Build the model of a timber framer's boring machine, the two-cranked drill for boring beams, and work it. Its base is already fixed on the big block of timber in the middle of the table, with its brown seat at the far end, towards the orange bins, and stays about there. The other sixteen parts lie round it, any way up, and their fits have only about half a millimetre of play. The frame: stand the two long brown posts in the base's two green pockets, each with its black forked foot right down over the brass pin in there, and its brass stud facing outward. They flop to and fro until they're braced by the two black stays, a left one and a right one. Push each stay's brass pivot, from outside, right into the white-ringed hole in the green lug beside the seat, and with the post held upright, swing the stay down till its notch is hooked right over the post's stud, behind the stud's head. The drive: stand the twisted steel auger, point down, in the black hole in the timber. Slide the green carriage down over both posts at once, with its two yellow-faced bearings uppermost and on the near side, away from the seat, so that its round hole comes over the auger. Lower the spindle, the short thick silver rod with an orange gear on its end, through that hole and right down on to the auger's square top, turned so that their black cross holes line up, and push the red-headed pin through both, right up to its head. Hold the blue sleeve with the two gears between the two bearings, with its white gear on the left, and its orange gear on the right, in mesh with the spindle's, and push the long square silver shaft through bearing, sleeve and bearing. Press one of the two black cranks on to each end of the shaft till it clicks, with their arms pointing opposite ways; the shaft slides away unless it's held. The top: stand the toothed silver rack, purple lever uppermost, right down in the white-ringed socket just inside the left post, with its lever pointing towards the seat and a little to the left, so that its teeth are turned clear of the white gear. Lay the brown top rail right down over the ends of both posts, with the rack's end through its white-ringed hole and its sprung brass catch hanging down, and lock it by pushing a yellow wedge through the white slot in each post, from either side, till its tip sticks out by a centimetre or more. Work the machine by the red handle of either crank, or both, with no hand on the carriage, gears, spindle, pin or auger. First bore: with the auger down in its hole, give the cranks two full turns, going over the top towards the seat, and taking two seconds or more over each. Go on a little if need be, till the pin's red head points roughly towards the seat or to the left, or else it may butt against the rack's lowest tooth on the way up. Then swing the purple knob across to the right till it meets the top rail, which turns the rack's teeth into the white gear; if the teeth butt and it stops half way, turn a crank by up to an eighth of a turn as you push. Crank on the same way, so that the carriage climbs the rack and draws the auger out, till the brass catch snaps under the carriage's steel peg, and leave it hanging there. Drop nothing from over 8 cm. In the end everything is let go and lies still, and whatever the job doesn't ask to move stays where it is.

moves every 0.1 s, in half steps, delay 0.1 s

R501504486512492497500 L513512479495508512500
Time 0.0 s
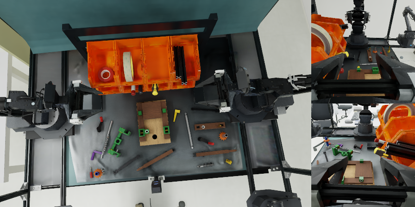C576 R539689310401514492492501600057 L453680301600499505505494400057

R504506472523484492500 L527524458491516521500
R509514457535474486500 L537540430486524535500
R511514449541468485500 L542550415483528545500
R518516441549460485500 L539570402484526557500
R524520437553456484500 L533584396487524567500
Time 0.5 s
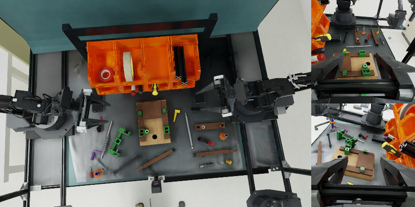C576 R541695304405527483477479595057 L459692290596525491495484401057

R533520434551450485500 L521594395497514572500
R537518434549446487500 L513598399509508573500
R542516439547446487500 L504594410525496568500
R546516439543446489500 L499592422536488563500
R544518441545442489500 L499572430543478543500
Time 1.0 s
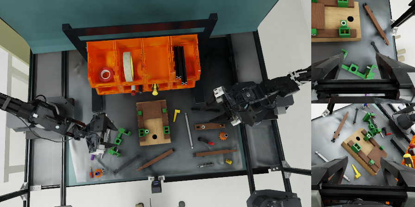C576 R549701290420549465441448561057 L461718270566575490506481402057

R540518445545440491500 L502558434544470529500
R533522450543442489500 L502554416531462512500
R529524450543442487500 L503554402516454499500
R521530449543442487500 L495560391505454486500
R517534449541440485500 L489564389499454480500
